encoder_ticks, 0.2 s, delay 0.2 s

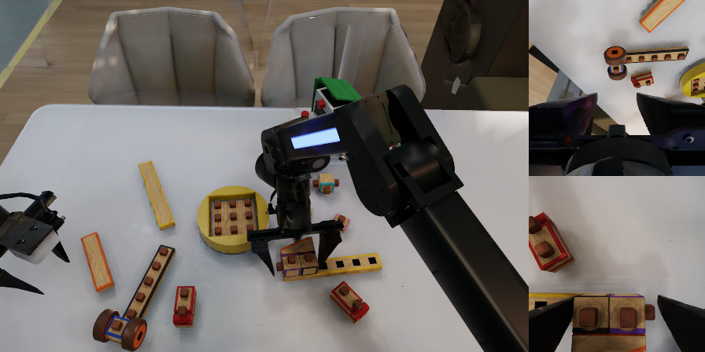R joints 23 161 118 -70 -7 21, 334 -70 38, -46 -2 -89, -2 100 -1, 83. L joints 18 124 80 -68 19 143, 296 305 178, -25 -44 -86, 88 -47 -1, 51. Camera 5 27 702, 64 -7 -76, -11 -99 0
2308,3876,3385,1252,1966,2289,83,2256,3463,2954,1277,2265,3670,51

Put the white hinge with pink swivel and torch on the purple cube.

2299,3804,3367,1267,1991,2268,84,2256,3463,2954,1277,2265,3670,51
